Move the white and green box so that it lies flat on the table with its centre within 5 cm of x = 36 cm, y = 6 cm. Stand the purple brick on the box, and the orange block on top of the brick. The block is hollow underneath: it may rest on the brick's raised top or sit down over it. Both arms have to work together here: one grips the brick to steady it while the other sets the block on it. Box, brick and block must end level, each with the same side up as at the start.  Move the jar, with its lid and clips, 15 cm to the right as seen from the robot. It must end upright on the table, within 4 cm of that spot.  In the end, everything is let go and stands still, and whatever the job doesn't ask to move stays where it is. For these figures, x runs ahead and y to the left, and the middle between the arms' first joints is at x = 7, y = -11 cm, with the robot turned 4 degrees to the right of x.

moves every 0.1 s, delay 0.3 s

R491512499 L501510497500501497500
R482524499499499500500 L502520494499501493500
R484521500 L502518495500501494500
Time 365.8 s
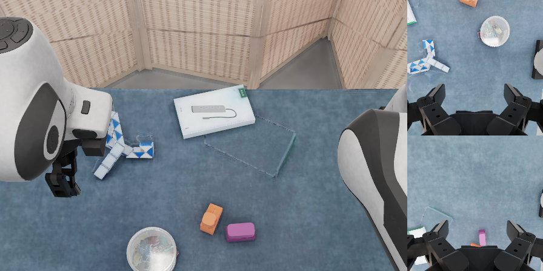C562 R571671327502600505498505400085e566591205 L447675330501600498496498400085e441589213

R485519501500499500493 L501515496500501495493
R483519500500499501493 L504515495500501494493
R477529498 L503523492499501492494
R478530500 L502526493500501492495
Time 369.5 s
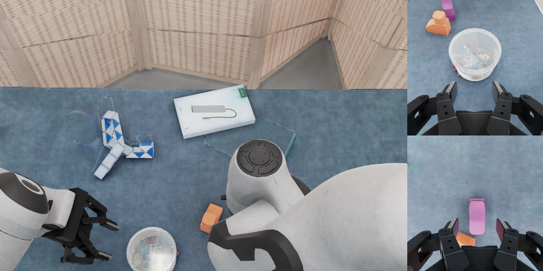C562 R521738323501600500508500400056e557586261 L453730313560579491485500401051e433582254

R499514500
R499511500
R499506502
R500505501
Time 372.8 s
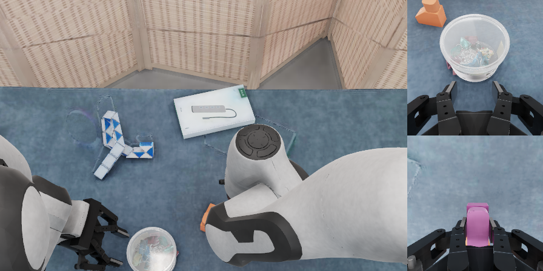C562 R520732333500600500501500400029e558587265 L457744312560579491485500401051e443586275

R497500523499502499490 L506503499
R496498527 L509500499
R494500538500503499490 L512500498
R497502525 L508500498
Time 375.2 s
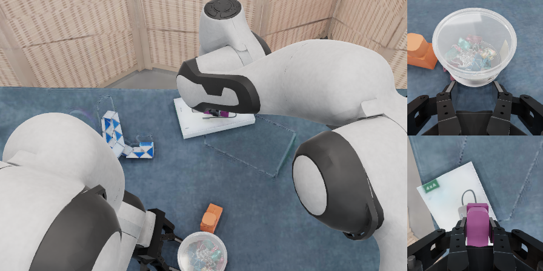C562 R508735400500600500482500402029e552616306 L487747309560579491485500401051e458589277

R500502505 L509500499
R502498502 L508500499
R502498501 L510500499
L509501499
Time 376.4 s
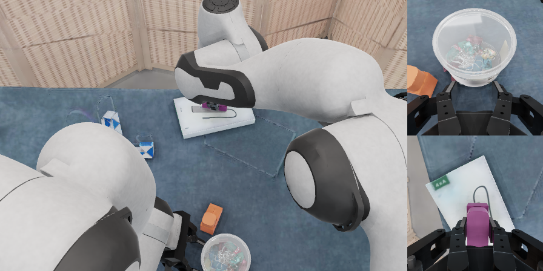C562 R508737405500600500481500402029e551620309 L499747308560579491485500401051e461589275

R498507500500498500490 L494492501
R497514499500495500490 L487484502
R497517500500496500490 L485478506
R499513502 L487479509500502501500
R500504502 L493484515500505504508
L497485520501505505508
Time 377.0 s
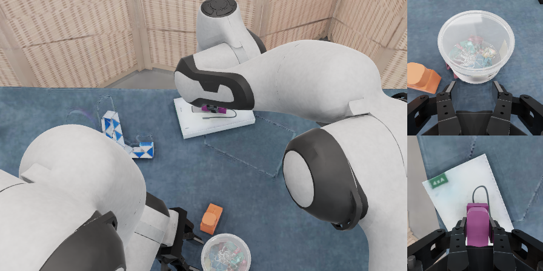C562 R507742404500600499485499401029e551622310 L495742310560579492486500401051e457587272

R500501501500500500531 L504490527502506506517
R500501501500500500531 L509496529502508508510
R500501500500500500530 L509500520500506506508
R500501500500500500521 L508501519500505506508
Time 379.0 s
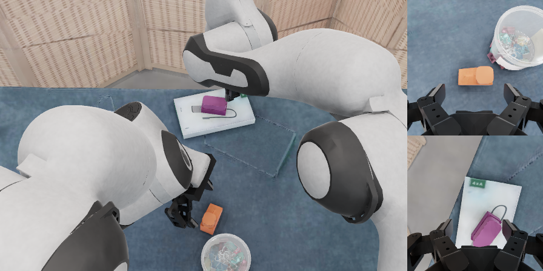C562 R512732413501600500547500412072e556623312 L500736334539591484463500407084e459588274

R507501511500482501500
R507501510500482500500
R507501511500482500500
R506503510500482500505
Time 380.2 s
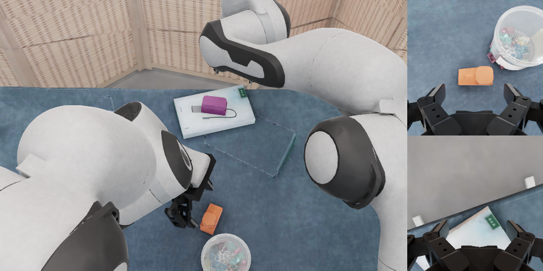C562 R520738423500600500596500471084e561635318 L500736334539591484463500407084e459588274

R501506500500490500500
R500506500500491501500
R500503501500496501500
hold
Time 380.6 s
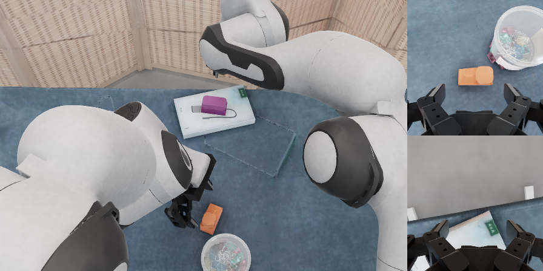C562 R520740424501600500599499485084e561637319 L500736334539591484463500407084e459588274

hold
hold
hold
hold
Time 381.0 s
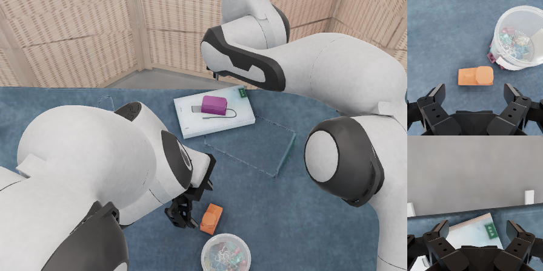C562 R520741424500600500599500489084e561639319 L500736334539591484463499407084e460588274

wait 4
R500507500 L504509499
R500514501 L508519497
R500519501 L511526497
R499518502 L511525498
R499515501 L511520499
R499515502 L509520498
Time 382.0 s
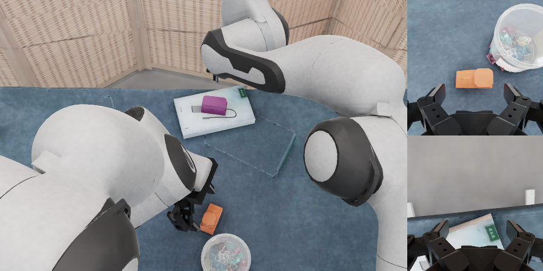C562 R520746424500600499599500489084e561641320 L502742332539591484463499407084e463590277

R500510502 L506514500501501500460
R500503502 L503506502501501500460
R500498501 L501499503501500499460
R500498500 L500500500500500499460
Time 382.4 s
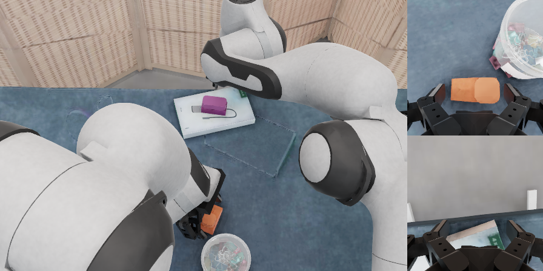C562 R520752424500600499599500488084e561644321 L506749331538591484463499407082e469594282

L499501499500500500460
L500501500500500500460
L500501500500500500460
L500501500500500500460
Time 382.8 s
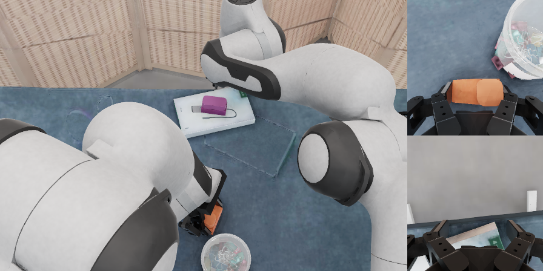C562 R520752424500600499599500489084e560645321 L506749332539591484463500407061e470595283

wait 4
L498487500
L497476500
L497468500
L498480499
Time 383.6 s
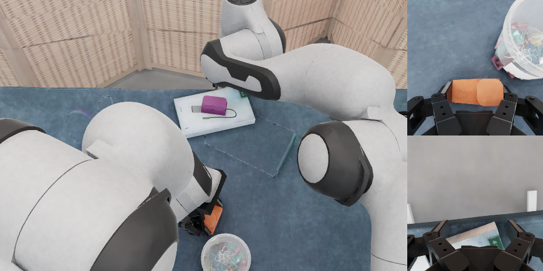C562 R520751424500600500599500489084e560645321 L506748332539591484462500407061e468593281

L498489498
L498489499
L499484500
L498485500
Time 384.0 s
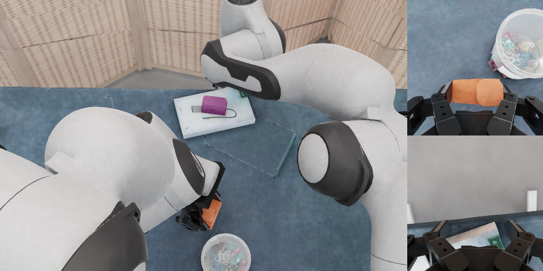C562 R520751424500600500599500489084e560645321 L505740332539591484463500407061e463589275

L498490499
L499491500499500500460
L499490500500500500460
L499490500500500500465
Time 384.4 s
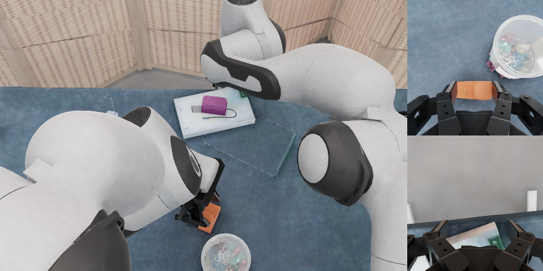C562 R520751424500600500599500489084e560645321 L504735332539591484463500407042e460588273

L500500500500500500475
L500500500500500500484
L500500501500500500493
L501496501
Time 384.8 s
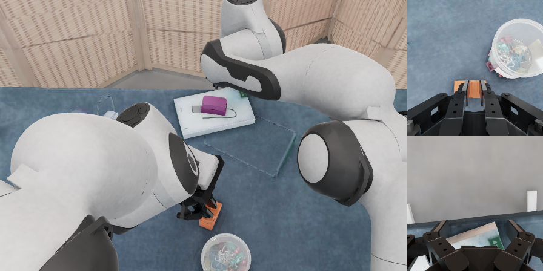C562 R520751424500600500599500489084e560645321 L504733332539591484463500407007e458587271

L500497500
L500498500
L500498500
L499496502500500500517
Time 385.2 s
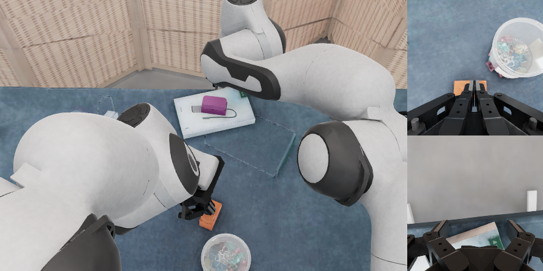C562 R520751424500600500599500489084e560645321 L504734332539591484462500407001e459587271

L498494504500500500517
L497494505500500500533
L497496505500501499524
L497499505500501499534
L496501505499500500525
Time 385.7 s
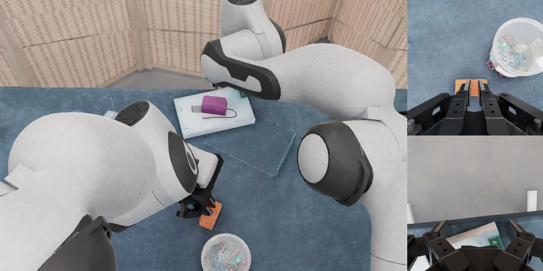C562 R520751424500600500599500489084e560645321 L503732333539591485462500407021e458587271

L496503505499500500535
L497504506500501500526
L498506505500501500529
L499508504500500500520
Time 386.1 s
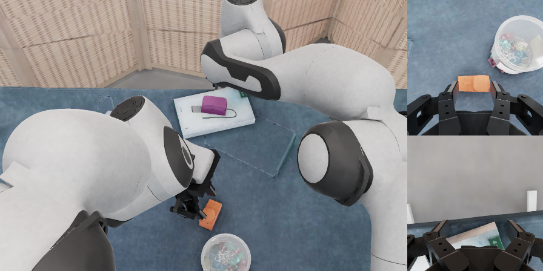C562 R520751424500600500599500489084e560645321 L502732335539591484462500407056e458587272

L504516501500500500512
L507521499
L509525497
L509523498
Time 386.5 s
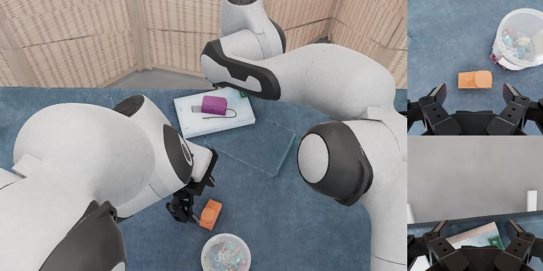C562 R520751424500600500599500489084e560645321 L501735336539591483461500408085e461589275

L508521500
L508521499
L505513500500500499460
L502504501500500499460
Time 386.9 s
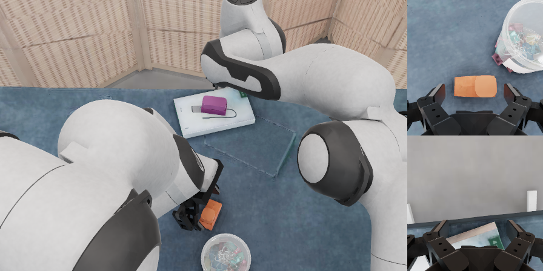C562 R520751424500600500599500489084e560645321 L505745334539591483461499408085e467593281

L500498503501500499460
L500499501500500500460
L500500499500500500460
L500500499500500500460
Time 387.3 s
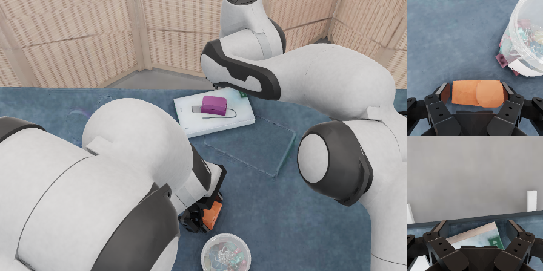C562 R520751424500600500599500489084e560645321 L506748335539591483461500408063e469595283

L500500500500500500460
L500500500500500500460
hold
hold
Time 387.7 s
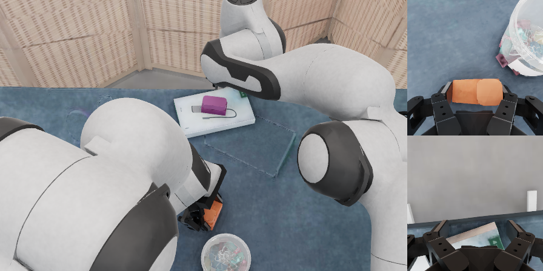C562 R520751424500600500599500489084e560645321 L506748334539591483461500408061e468594282

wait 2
L498483500
L496465500
L494452499
L493454498
L495478498
L499494499
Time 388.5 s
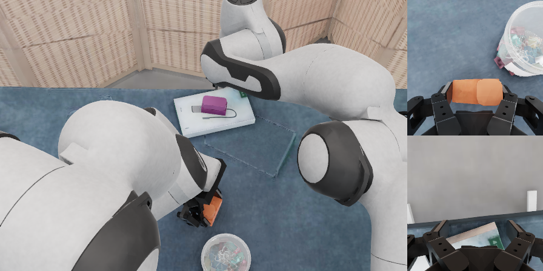C562 R520751424500600500599500489084e560645321 L505736335540590484461501408061e463590277

L500505499
L501502500
L501499502
hold
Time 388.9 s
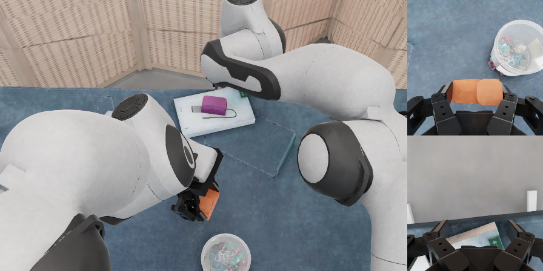C562 R520751424500600500599500489084e560645321 L504731334539591483461499408061e457586271

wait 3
R497500495 L486498498500497500490
R494499490 L471496497500495500490
R495499490 L473496496500496500490
R498499487 L475495496500497500490
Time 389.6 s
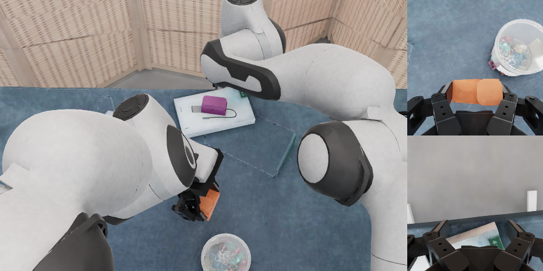C562 R519752424500600499599500489084e560644321 L503731334539591484462500407061e456586270

R501500482500502500500 L474496496500495501490
R500501475 L462495495500494500490
R500500484 L475495496501497500490
R500500483 L479496497500497500490
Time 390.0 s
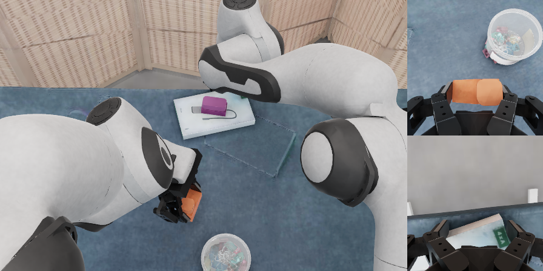C562 R518751418500600499599500488084e561639319 L491729333540591487469499405061e450584267

R501500477501502500500 L475497497500495501490
R501500467 L462495495500494501490
R500499480 L475495495
R500500483500501500500 L480496496500497500490
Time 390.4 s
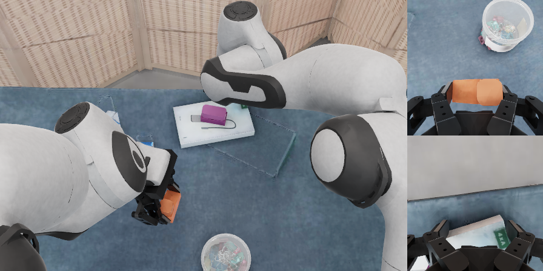C562 R518751410500600499599500486084e563632317 L480728332541591489476500403061e444583262

R500501479500502500500 L475497497500496501490
R500501468 L461495496500494500490
R500499479 L476495496500497500490
R499499482500502499500 L480497496500497500490
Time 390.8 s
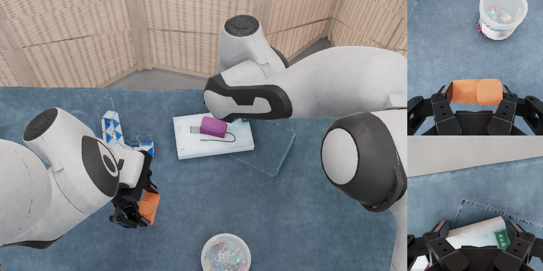C562 R518751401500600500599500484084e564625313 L469726331541591492482500402061e439582257

R499500478 L475498497499496501490
R498500468500502500500 L461495495500494501490
R498499481 L475494496500497500490
R498500483 L480496496500497500490
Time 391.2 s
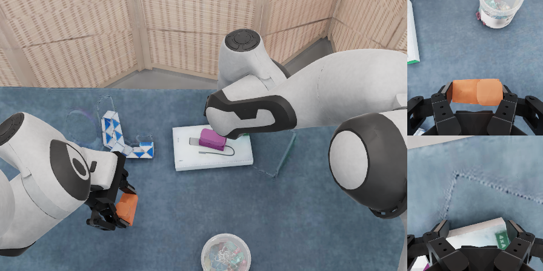C562 R518751391500600499598500482084e565619310 L458725329542591495489500401061e434582252

R497501479500501500500 L475498497499495501490
R495500468500502500500 L461496496500494501490
R496499480 L477495496
R493499482 L482496497500498500490
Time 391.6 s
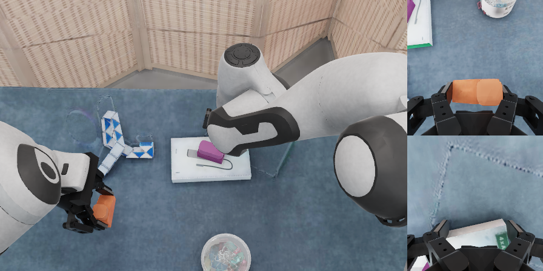C562 R517751382500600499598500480084e564614306 L446723328542591498496500400061e432582247

R489500476 L478497497500496501490
R487500471 L473497497500496500490
R483499473 L487497497e503500497
R480499479501498499500
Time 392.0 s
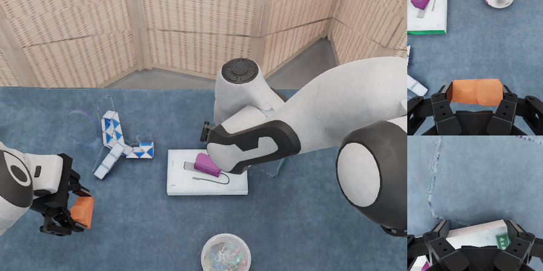C562 R515751373499600499598500479084e563610303 L436721326542591501502500400061e430583244

R481500480 L501501501
R477499480500497500500 L498501500
R476499482500496500500 L498500501
R478501484500497500500
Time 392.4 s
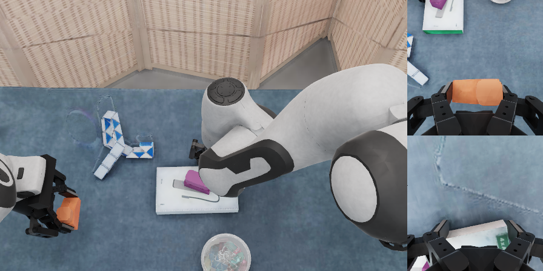C562 R507751362500600500598500481084e559607300 L433720326543590501502500400061e431583242

R475501482500496500500
R474499483501495500500
R476499485501496500500
R474500484500496500500
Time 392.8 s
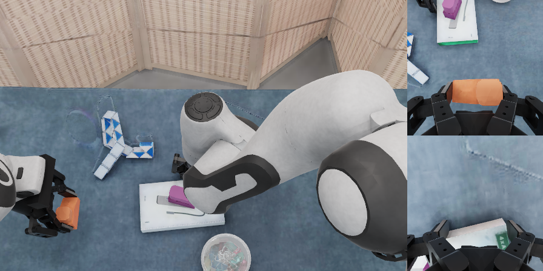C562 R498751355500600499599500486084e555606298 L432720326543590501503500400061e431583243

R474500485500494500500
R476501486500495499500
R476500486500496499500
R479500488500495500500
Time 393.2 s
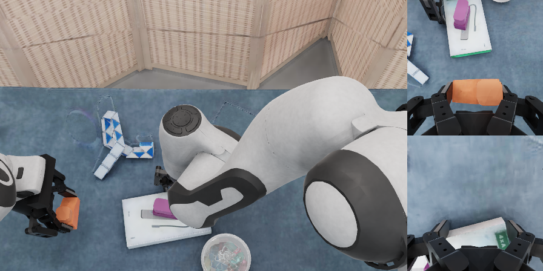C562 R488751348499600500600501494084e551606297 L432720326543590501503500400061e431583243

R480501489500496500500
R483502491500497500500
R486501493500497500500
R489500495
